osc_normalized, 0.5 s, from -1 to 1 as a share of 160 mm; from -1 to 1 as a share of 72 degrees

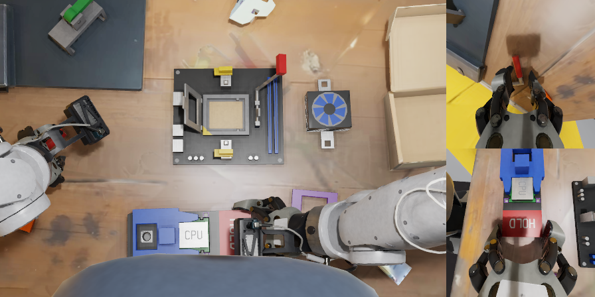R 219 -34 19, -7 77 -63, 100 9 0, 87. L 336 285 58, 35 6 -93, -77 -56 -32, 29. Camera 197 -6 1036, 16 1 -99, 6 -100 0

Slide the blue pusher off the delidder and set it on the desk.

[0.000, 0.000, 0.000, 0.000, 0.000, 0.000, 0.22, -0.456, -0.667, 0.097, -0.129, 0.101, -0.230, 0.21]
